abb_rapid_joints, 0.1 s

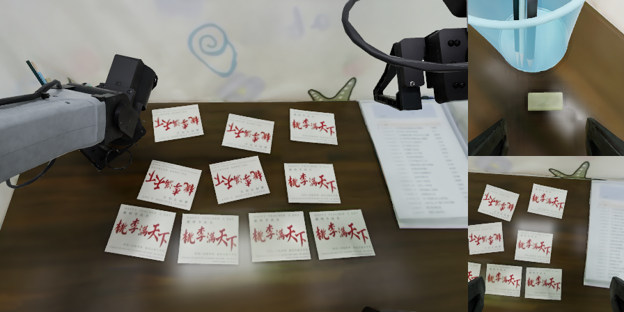R joints -12 77 98 -84 -7 -11, 275 -267 301, 46 2 -89, 2 -100 -1, 98. L joints -19 107 67 -31 -31 -57, 399 185 49, 42 39 -82, 69 -73 0, 61. Camera 59 -3 554, 49 -10 -87, -11 -99 5
T_ROB_R: MoveAbsJ [-11.7,76.9,97.7,-84.2,-6.7,-11.2], vmax, fine, tool0;
T_ROB_R: g_MoveTo 98.2;
T_ROB_L: MoveAbsJ [-18.7,106.9,66.6,-31.2,-30.7,-57.2], vmax, fine, tool0;
T_ROB_L: g_MoveTo 60.9;

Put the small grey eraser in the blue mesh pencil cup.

T_ROB_L: MoveAbsJ [-17.8,108.4,66.6,-29.2,-30.3,-56.2], vmax, fine, tool0;
T_ROB_L: g_MoveTo 60.2;
